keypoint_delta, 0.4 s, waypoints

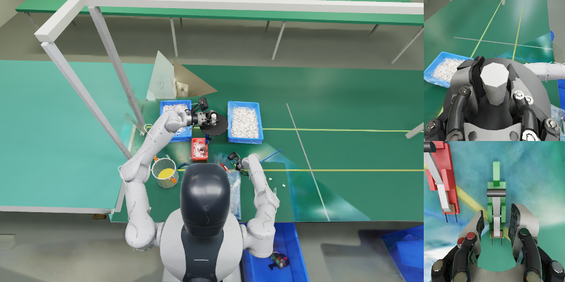R 234 1388 662, -27 93 25, 72 2 70, 35. L 46 815 682, 95 21 25, 25 0 -97, 27. Camera 1408, 2 84 55, 100 -2 0

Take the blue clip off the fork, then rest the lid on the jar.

R498496501497500498503500504 L500500500493500526507500474
